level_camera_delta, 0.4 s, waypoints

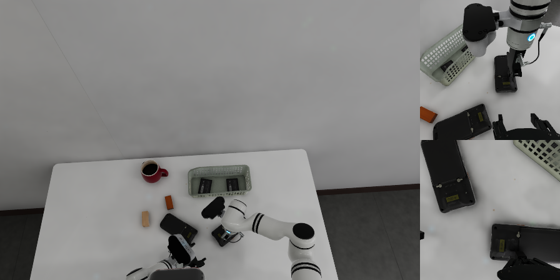R 78 1241 251, 1 100 1, 74 -1 68, 0. L -50 1175 170, 45 82 36, 62 0 -79, 61. Camera 1275, 0 87 49, 100 0 0

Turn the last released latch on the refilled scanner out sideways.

R509476492500500501500 L500500500500500500501
